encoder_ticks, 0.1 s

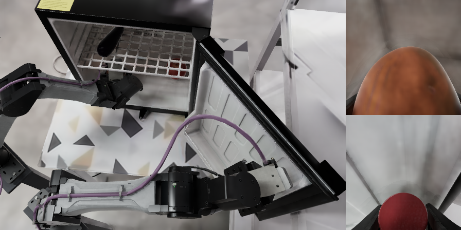R joints -50 122 132 -39 -17 -6, 420 -578 360, 76 -46 -46, -54 -84 -4, 36. L joints -26 133 88 -9 -67 -49, 513 73 90, 60 73 -33, 75 -65 -7, 68. Camera 184 -496 960, 34 28 -90, 64 -77 0
1474,3436,3554,1607,1860,1978,36,1756,3565,3044,1943,1291,1493,68

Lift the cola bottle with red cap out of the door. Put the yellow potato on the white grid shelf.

1472,3415,3562,1642,1853,1974,0,1757,3547,3047,1951,1280,1496,27
